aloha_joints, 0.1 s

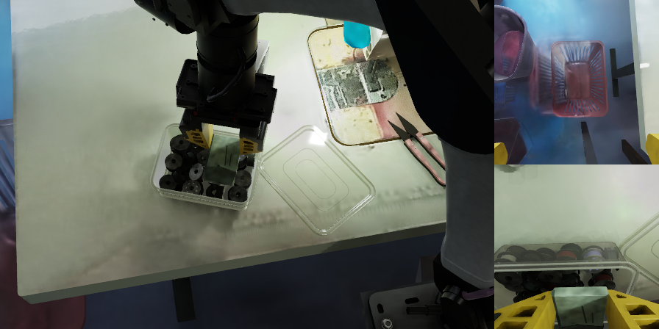R joints 39 109 75 -63 -10 59, 225 -91 56, -21 7 -98, -36 -93 1, 34. L joints 13 77 97 -84 6 12, 270 353 307, 43 -1 -90, -1 -100 0, 94. Camera -110 -56 717, 41 -7 -91, -18 -98 0
[0.225, 1.347, 1.688, -1.473, 0.103, 0.208, 1.00, 0.680, 1.899, 1.303, -1.096, -0.180, 1.030, 0.36]

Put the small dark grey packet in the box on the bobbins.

[0.225, 1.347, 1.688, -1.473, 0.103, 0.208, 1.00, 0.667, 1.926, 1.298, -1.065, -0.175, 1.017, 0.30]
